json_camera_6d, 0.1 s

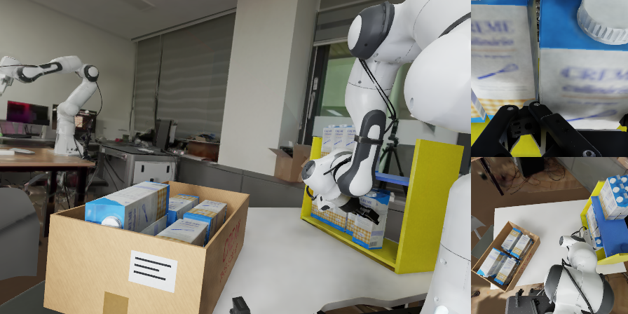R 499 230 931, 76 55 34, 35 10 -93, 67. Camera 359, 12 -99 -7
{"arm": {"position": [0.499, 0.230, 0.931], "rotation": [0.544, -0.832, 0.115, 0.349, 0.100, -0.932], "gripper": 0.067}}

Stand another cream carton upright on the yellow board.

{"arm": {"position": [0.496, 0.249, 0.935], "rotation": [0.546, -0.829, 0.116, 0.349, 0.099, -0.932], "gripper": 0.034}}
